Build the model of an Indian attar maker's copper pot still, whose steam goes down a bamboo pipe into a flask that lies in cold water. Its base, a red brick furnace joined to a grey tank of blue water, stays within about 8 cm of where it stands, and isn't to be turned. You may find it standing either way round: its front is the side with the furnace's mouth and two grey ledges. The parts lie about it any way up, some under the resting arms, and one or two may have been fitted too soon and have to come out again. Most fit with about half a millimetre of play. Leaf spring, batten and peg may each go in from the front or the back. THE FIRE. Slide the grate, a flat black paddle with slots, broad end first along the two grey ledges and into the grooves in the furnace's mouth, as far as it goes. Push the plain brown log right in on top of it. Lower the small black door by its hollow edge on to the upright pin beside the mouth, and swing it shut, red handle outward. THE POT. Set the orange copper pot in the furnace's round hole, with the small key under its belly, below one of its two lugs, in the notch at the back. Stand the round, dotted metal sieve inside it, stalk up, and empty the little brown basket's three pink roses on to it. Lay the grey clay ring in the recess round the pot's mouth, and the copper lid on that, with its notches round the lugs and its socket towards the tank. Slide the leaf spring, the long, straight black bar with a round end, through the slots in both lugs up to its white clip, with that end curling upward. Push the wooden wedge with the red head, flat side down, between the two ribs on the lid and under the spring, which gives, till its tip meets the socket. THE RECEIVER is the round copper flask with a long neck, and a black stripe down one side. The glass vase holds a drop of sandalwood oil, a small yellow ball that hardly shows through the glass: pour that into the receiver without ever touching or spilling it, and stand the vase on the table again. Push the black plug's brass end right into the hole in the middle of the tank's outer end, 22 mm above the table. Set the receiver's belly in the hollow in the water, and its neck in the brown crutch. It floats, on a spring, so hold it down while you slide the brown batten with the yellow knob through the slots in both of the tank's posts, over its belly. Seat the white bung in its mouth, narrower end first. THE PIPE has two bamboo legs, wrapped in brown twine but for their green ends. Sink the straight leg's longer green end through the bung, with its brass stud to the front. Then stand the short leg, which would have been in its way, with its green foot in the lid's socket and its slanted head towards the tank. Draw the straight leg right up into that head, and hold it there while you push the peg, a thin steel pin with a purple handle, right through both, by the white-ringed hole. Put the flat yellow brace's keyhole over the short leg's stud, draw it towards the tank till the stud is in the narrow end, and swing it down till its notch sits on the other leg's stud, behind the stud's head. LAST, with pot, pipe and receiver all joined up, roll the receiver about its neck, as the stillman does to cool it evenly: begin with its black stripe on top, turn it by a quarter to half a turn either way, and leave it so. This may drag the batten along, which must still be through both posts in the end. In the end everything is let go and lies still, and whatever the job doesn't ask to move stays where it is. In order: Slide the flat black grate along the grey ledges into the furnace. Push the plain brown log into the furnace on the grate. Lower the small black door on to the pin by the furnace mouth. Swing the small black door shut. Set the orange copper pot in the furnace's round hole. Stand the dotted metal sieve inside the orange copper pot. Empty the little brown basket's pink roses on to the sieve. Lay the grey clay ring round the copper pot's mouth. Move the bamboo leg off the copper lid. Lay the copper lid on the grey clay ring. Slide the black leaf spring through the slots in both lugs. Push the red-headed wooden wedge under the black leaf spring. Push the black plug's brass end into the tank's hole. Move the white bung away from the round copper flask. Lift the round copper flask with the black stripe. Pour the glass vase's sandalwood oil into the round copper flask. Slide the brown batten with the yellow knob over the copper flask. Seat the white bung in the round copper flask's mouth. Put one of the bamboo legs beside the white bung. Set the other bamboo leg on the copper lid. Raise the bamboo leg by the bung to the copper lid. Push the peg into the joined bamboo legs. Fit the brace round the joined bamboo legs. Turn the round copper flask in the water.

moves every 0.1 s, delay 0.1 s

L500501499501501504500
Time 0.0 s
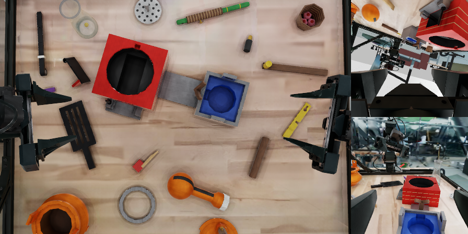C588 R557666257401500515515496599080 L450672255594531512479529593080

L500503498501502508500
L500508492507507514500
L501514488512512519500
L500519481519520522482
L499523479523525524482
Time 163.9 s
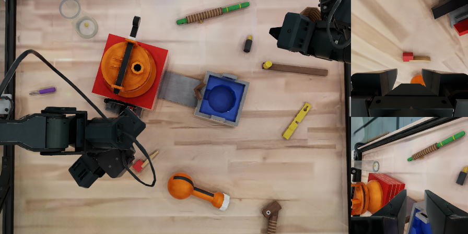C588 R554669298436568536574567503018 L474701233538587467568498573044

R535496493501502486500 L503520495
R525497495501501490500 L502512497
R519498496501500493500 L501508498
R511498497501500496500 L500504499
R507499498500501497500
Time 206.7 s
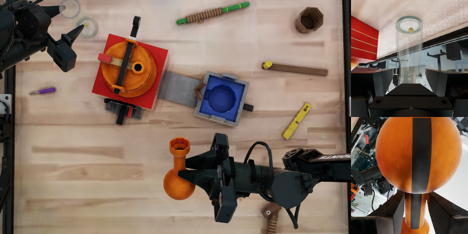C588 R504665231401490514498423436023 L444693314563550559432499573057

L505504505
L502501503500499500460
L501501501500499500460
L501499501500500500460
L500500500500500500462
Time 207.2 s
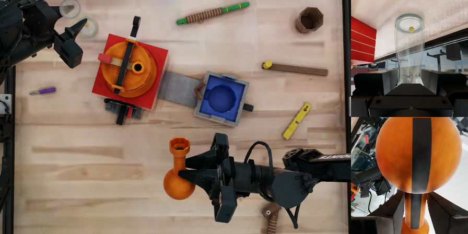C588 R504665231401490514498423436023 L446694316563550560431500572039

L500500500500500500462
L500501500500500500462
hold
hold
hold
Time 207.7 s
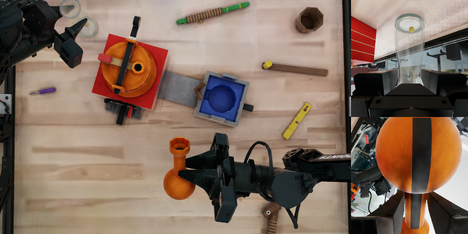C588 R504665231401490514498423436023 L446694316563550560431500572039

hold
L499495500
L500489500
L506476499501502502490
L510466498503504504490
L520457489507510509490
L527453482509515514490
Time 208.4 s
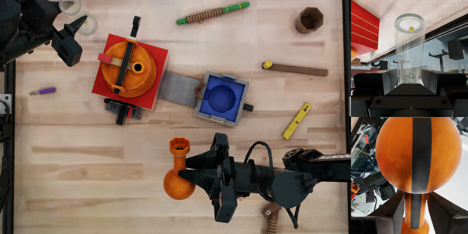C588 R504665231402490514498423436023 L449685315563552558435495576039

L531451474512518517490
L531454468514520518490
L532459463516521519490
L532461462517522519490
L533467460519522519490
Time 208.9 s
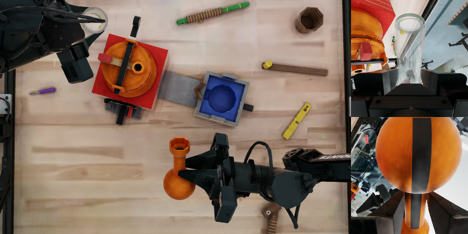C588 R504665231402490514498423436023 L465663301564560548470462588039

L535471460522522520490
L539478459524523520490
L541483459525524519490
L542491459527525520490
L543495459528526520490
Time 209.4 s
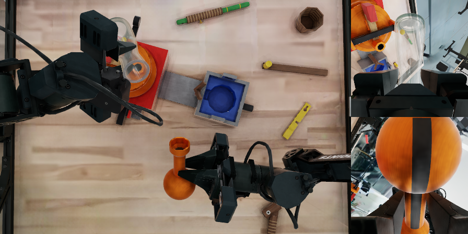C588 R504665231402490514498423436023 L485652281561565546524430567039

L539500462527525518490
L534501465526523517490
L526502471521518514490
L521501476516515510490
L514500481511511507490
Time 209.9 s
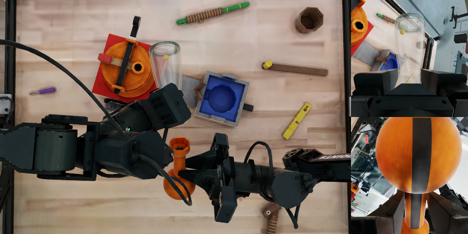C588 R504665231402490514498423436023 L503652264560564548565426517039

L510497485509509505490
L505496491505505503490
L502496495502502501490
L501497498
L500497499
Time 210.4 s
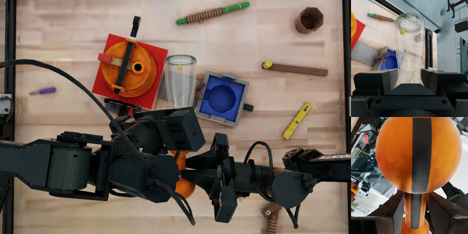C588 R504665231402490514498423436023 L506652259561563548571430503039

hold
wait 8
L497500501499502499490
L494500502499504499490
L496498501503503499490
L498496499508501500490
